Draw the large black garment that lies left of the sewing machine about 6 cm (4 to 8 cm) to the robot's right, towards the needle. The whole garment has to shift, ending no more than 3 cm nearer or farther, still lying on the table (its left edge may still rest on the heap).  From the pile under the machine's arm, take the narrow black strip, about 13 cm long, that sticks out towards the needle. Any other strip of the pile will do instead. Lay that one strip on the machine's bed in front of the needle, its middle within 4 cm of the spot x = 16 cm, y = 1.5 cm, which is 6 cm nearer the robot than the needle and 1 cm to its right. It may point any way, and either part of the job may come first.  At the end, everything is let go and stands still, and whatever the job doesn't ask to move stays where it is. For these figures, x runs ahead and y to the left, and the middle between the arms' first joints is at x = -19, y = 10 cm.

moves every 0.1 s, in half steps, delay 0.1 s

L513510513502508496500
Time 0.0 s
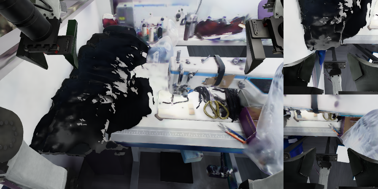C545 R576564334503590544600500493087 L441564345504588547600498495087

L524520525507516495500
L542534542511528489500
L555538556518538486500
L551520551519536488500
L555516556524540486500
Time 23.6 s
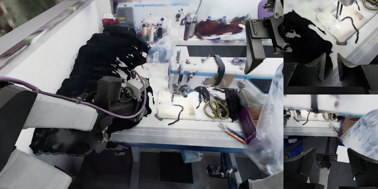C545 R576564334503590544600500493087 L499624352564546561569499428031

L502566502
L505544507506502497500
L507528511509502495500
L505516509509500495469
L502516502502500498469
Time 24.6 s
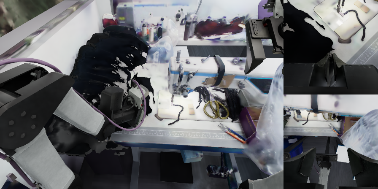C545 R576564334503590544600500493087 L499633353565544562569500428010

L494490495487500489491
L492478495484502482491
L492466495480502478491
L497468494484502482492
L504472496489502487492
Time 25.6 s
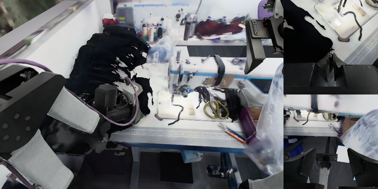C545 R576564334503590544600500493087 L497631352568544558569487429009

L506482505
L504488504
L502494502
L502496502
hold
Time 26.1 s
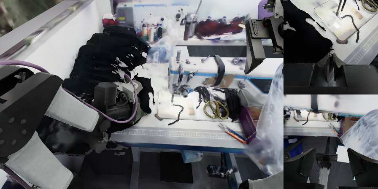C545 R576564334503590544600500493087 L498629352569543558568486429009

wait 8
L510498501
L520498500500498500492
L536498502
L546500501500494502492
L550504499498492502492
L542512502498488502492
L528518505496486504492
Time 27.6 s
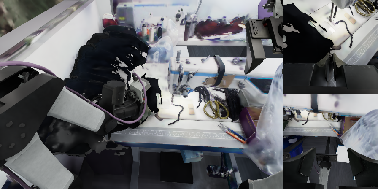C545 R576564334503590544600500493087 L507626351571541557567486427009

L519524506499486506492
L517522508503488508492
L517522508503490510492
L513518507503490510492
L511520509507492513492
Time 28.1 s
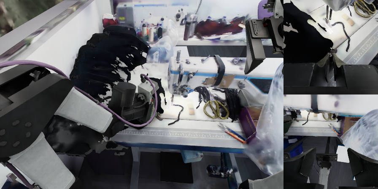C545 R576564334503590544600500493087 L511627351568543560569489429009

L510528505508492517492
L508534503508494519492
L506530505508494519492
L499524508509494515492
L497520508507494511492
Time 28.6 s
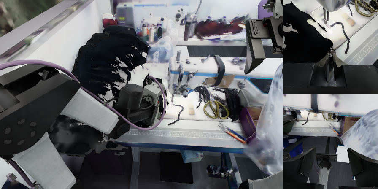C545 R576564334503590544600500493087 L514628351565545562571495430009

L495520508505496511492
L493520507503496508492
L493520507503496508492
L493520505503496508492
L495516506503496506492
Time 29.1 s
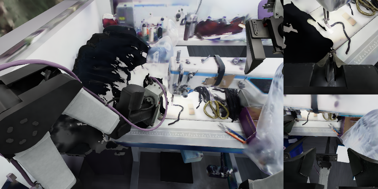C545 R576564334503590544600500493087 L514630351563546562571497430009

L497506506504496504492
L498502504
hold
hold
hold
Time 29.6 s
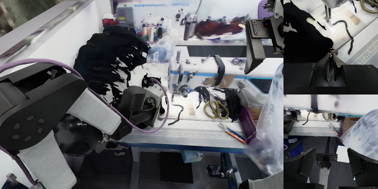C545 R576564334503590544600500493087 L513631352561546564573500431009

hold
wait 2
L500502498498502500522
L500502498498502500522
L500502498498502500518
hold
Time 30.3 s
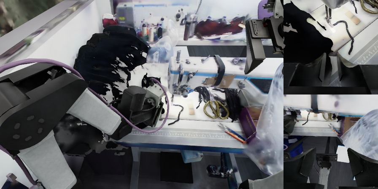C545 R576564334503590544600500493087 L513631352561546565573500431030

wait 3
L502486496
L505468494
L507442493
L507416491
L485398488500492500521
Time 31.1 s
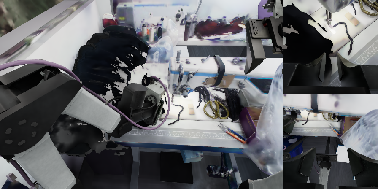C545 R576564334503590544600500493087 L514624353561545565572500431030

L460402482496484502521
L418416478491472505540
L387426480487460507537
L407460486487466507526
L435490489485474507506
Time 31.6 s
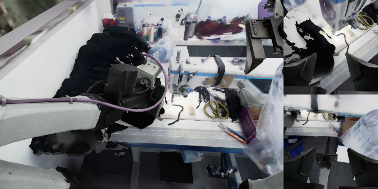C545 R576564334503590544600500493087 L505602351555540573579502439086

L467518489485486507500
L477520490487488505500
L480508496492490501500
L482504496494490499500
L486500497496492500500
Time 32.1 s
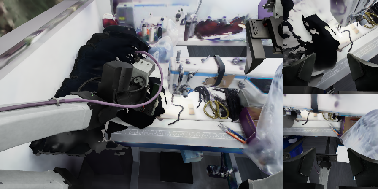C545 R576564334503590544600500493087 L502605350551546573582501442086

L490496499498494498500
L494492499
L498494502
hold
hold
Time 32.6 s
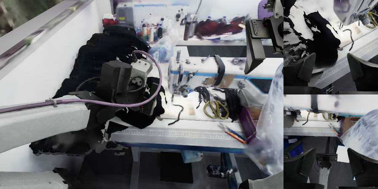C545 R576564334503590544600500493087 L500605350549546574583500445086

hold
hold
hold
hold
hold
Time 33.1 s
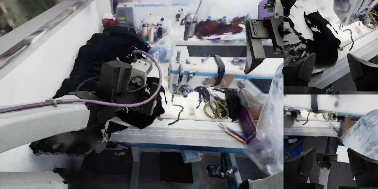C545 R576564334503590544600500493087 L500605350549546574584500445086

hold
hold
hold
hold
hold
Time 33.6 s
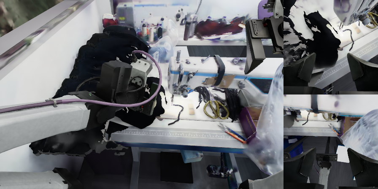C545 R576564334503590544600500493087 L500605350549546574584500445086

hold
hold
hold
hold
hold
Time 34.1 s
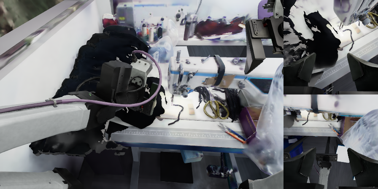C545 R576564334503590544600500493087 L500605350549546574584500445086

done
